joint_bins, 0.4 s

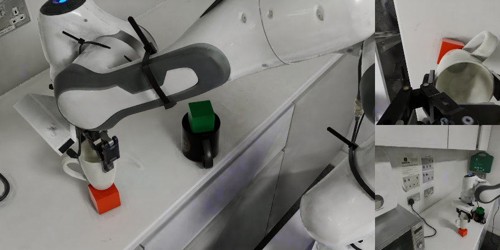R joints -18 -12 43 -129 10 120 114, 440 228 143, 0 0 -100, 100 -6 0, 71. Camera -89 538 839, 47 -51 -72, -73 -68 0

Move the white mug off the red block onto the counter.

126 137 114 132 119 130 58 89
